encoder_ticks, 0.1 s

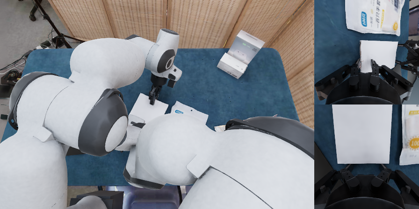R joints 49 20 -1 -145 -30 166 54, 299 91 8, 13 -6 -99, -38 -92 0, 85. L joints -19 43 -7 -94 3 108 41, 500 14 31, -45 18 -88, -81 34 48, 36. Camera 146 -12 837, 38 1 -93, 3 -100 0
2609,2272,2032,398,1706,3932,2668,85,1829,2535,1973,976,2081,3276,2513,36

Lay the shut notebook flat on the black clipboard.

2602,2260,2036,393,1711,3925,2656,85,1828,2533,1972,971,2081,3261,2510,36
